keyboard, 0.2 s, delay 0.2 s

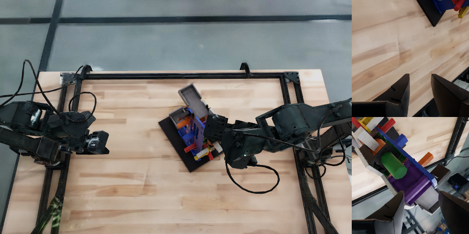R 108 715 306, -51 73 46, -83 -55 -3, 35. L -227 819 274, 59 80 -9, 78 -59 -20, 21. Camera 1041, -1 90 43, 100 1 0

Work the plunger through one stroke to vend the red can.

R> d3 f10 s4 i6 q3 l4 L> x1
